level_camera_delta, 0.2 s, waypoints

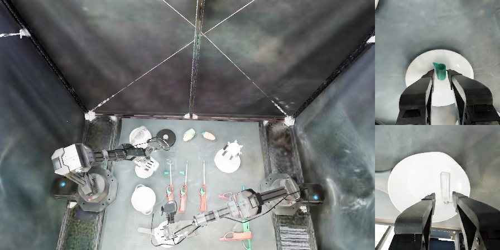R -33 1222 14, -2 100 -1, 99 2 16, 21. L -183 1245 332, 0 100 0, 89 0 -46, 17. Camera 1264, 3 91 42, 100 -3 0

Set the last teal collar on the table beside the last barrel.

R503518500500501498499 L503502498500501500501
